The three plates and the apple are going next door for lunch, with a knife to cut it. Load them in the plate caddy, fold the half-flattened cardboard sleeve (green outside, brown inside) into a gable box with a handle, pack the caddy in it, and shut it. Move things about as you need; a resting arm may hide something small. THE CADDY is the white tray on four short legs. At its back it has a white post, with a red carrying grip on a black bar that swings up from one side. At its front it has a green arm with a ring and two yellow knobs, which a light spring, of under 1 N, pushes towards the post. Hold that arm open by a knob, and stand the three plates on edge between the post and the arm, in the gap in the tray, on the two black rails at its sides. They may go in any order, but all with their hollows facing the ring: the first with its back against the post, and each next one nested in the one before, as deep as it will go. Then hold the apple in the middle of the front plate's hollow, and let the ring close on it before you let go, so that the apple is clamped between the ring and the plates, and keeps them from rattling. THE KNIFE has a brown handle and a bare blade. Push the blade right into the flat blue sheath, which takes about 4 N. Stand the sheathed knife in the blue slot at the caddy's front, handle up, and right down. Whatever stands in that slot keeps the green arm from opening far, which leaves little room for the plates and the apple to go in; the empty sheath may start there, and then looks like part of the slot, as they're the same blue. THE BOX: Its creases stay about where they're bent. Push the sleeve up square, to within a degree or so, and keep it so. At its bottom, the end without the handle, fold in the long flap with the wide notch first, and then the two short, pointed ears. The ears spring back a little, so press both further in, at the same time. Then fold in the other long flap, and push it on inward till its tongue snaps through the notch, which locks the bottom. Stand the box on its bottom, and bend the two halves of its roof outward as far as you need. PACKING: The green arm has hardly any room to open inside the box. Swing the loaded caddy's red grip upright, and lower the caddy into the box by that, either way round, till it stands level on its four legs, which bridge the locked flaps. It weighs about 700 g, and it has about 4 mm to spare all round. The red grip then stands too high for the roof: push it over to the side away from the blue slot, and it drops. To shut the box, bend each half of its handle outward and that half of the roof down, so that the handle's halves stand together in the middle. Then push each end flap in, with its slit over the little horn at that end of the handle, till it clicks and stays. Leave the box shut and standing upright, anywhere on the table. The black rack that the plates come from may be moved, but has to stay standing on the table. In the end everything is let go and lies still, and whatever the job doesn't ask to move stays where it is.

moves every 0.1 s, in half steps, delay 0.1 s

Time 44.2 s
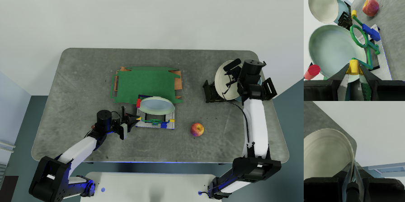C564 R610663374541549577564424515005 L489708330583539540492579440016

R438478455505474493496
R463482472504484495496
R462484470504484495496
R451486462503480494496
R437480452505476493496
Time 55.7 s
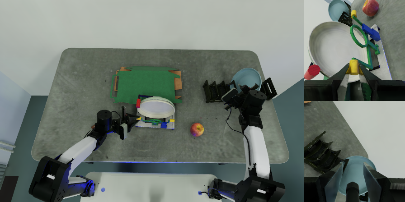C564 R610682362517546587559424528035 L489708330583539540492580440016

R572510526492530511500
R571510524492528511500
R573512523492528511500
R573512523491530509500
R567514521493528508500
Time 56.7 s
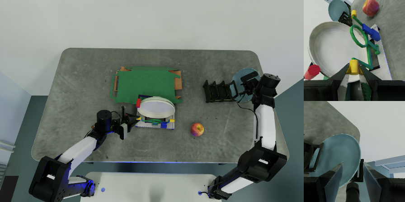C564 R637683373541554574572432510035 L489708330583539540492580440016

R522510504496510505500
R520510503496508505500
R517510502496508505500
R515510503497508504500
R515510503497508504500
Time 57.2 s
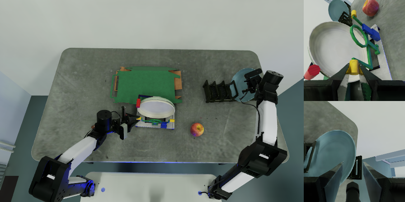C564 R641684374544556570574433506035 L489708330583539540492580440016

R516510505497508504500
R510508502497504504500
R504508500
R502508499
R502508499
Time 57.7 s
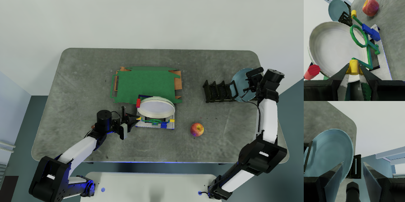C564 R644684374546556569575434504035 L489708330583539540492580440016

R502508499
R502510499
R500510500
R500508500
R500508500
R500510500
R500510500
R500508500
R500508500
R513522516
R524534533496498502500
R527540538
R524532533499496503500
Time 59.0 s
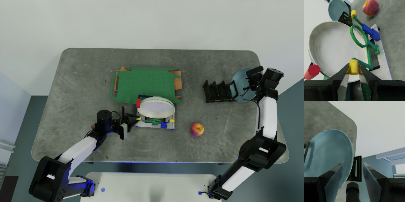C564 R647688379545558568575434506035 L489708330583539540492580440016

R519522528
R509514518
R507514514
R508514516498496501500
R508518516
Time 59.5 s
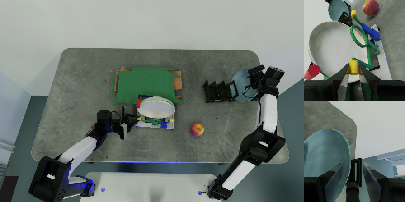C564 R650691383544557569575435505035 L489708330583539540492580440016

R506520512
R506518511
R507518510
R508518511497496504500
R504516507
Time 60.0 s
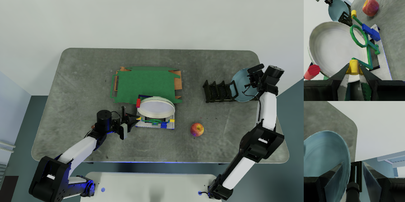C564 R651692386543557570575435506035 L489708330583539540492580440016

R501514502
R498512501
R498512501498500501465
R496512502498500501465
R498510501498500501480
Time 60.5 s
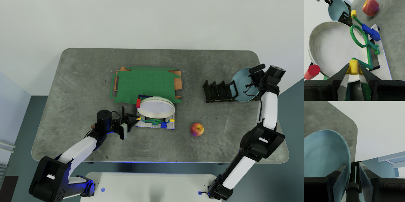C564 R652693386542557570576435507006 L489708330583539540492580440016

R501508502498500501495
R502508499498500501495
R502508499498500501495
R503508501
R501508502
R501508502
R503508501
R503508501
R502508499
R503508501
R501508502
R501508502
R503508501
R503508501
R503508501
R502506499
hold
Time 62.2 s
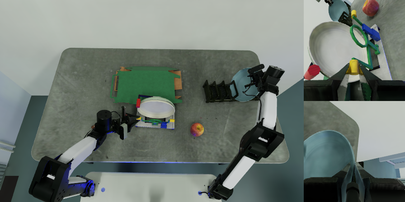C564 R652694387541558570576436508006 L489708330583539540492580440016

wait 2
R514464502
R529426503
R527396500
R516394496
R476424481496492500495
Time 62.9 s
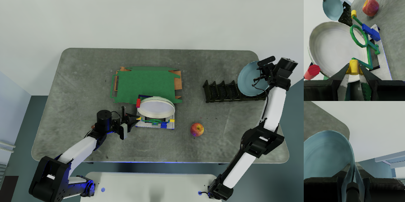C564 R658677388544555571575434505006 L489708330583539540492580440016

R439456462494484501495
R425468460499480498495
R425462465506480495495
R429466467510482493495
R451478480506486495495
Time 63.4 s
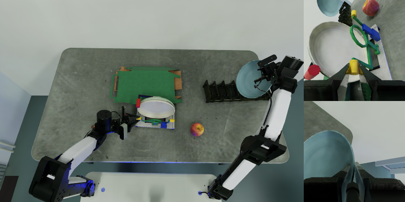C564 R646668379537557574573433514006 L489708330583539540492580440016

R450478478506486495495
R441480470506484495495
R427476464506482495495
R446472478508484494495
R450476477506486495495
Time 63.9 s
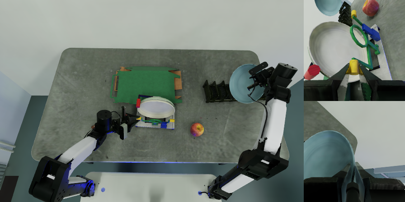C564 R632664372530553580568430521006 L489708330583539540492580440016

R440482468506484495495
R428478461506482495495
R447476476507486496495
R449478475506486495495
R442484467506484495495
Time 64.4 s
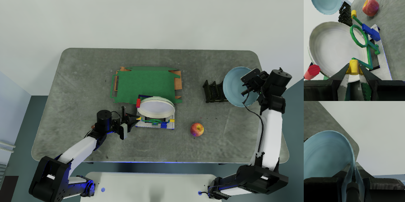C564 R621662366525550583563427525006 L489708330583539540492580440016

R428478461506482495495
R448476473507486496495
R448482473504486495495
R441486465504484495495
R429480458506482495495
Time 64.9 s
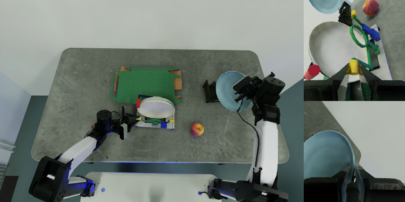C564 R606659358516547587557424531006 L489708330583539540492580440016

R450482469504486495495
R451486471504488495495
R443490464502486495495
R430482457503482494495
R454484468504488495495
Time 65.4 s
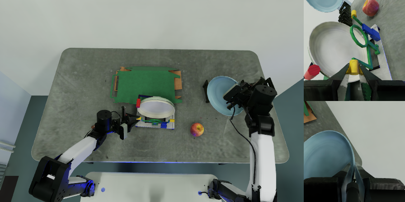C564 R593656351508544590550421534006 L489708330583539540492580440016

R454488468503488496495
R444490462504486495495
R431484455504484495495
R454486468504490495495
R457488468502490495495
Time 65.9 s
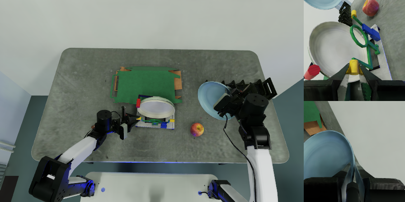C564 R579652342498540592543418537006 L489708330583539540492580440016

R447490462502488495495
R434486455504484495495
R456488467504488495495
R457492468503488496495
R446492465503486494495
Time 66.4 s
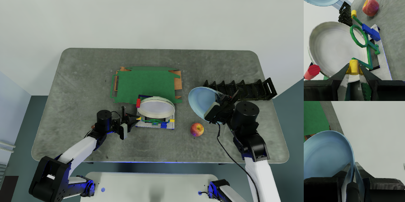C564 R567650336491539592536415539006 L489708330583539540492580440016

R431488459504482495495
R459490474504490498495
R459496483504488498495
R443498485505482497495
R434496485507478496495
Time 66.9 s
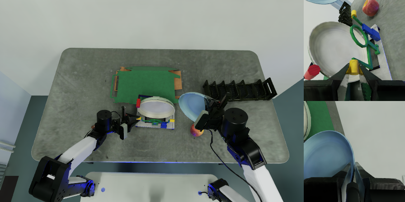C564 R554649330481538591527413542006 L489708330583539540492580440016

R435498496508476498495
R430504505510474497495
R436504506508476498495
R433504510509472500495
R435504514510472502495
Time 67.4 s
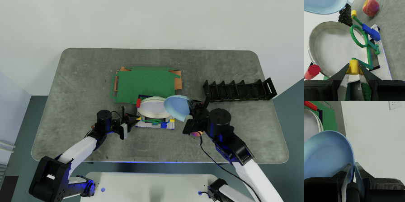C564 R538652331465535587516411543006 L489708330583539540492580440016

R434506512509472500495
R455500505507480501495
R464496505505484502495
R466498504505484502495
R466498504505484502495
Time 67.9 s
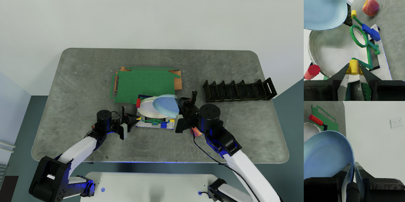C564 R526655334452533581508410542006 L489708330583539540492580440016

R471494501506486503495
R475496500505488502495
R479496499503490501495
R481496499503490501495
R481494499504492503495
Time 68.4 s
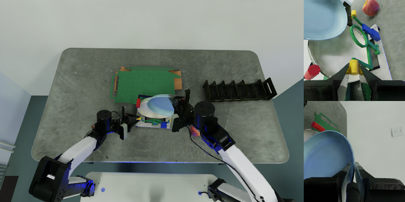C564 R520657335445533577504409542006 L489708330583539540492580440016

R481488499506492503495
R486490498505492502495
R492492497503494501495
R495492496
R498488496
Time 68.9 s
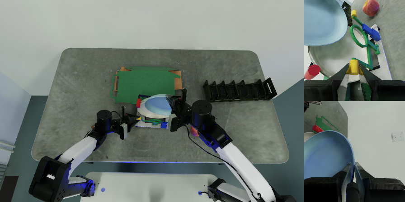C564 R518657336442532575503409541006 L489708330583539540492580440016

R498488496
R500490496
R499490494
R499490494
R500490496
R500490496
R499490494
R499490494
R500490496
R500490496
R494520492504496503495
R488550490506494503495
R487548489506494503495
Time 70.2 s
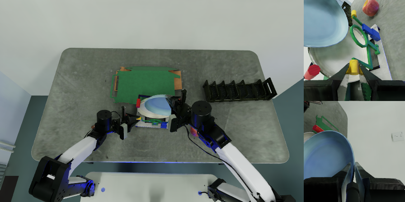C564 R517663335441531575502408540006 L489708330583539540492580440016

R487540489507492505495
R486540489510492506495
R486538491507492505495
R481536499506494503495
R475536504507496505495
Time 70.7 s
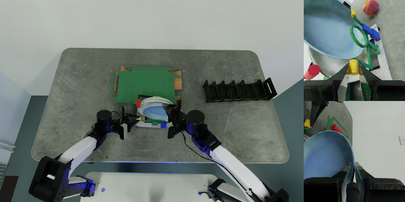C564 R514676334438529573502407538006 L489708330583539540492580440016

R472540510506496503495
R472534515505498502495
R476520519508500503495
R481514516508500503495
R492504515506500503495
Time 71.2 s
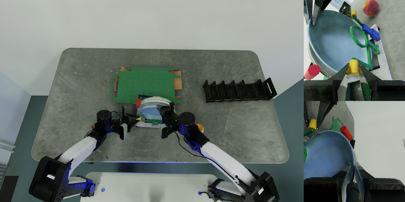C564 R509686337437527573501407536006 L489708330583539540492580440016

R497496515
R501498511
R501500506
R500498504500500500521
R501498502500502500521
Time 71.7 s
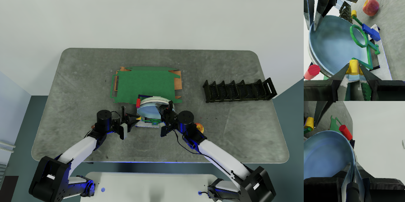C564 R508687340436525573502406534011 L489708331583539540492579440016

R500498500500500500515
hold
hold
hold
hold
hold
